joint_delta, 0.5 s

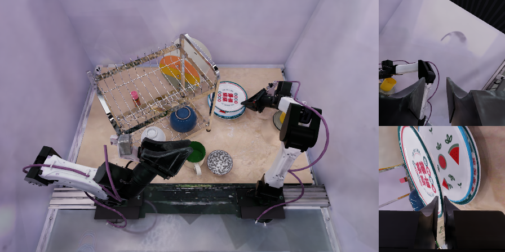R joints -15 115 73 -13 -48 37, 450 -278 84, 56 62 -55, -29 -47 -83, 6. L joints -102 50 37 60 -40 -10, 48 17 460, 53 -64 56, -80 -15 58, 35. Camera -172 8 955, 49 0 -87, 0 -100 0

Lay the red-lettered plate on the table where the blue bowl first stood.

R413299348439509464494 L500500500500500500501
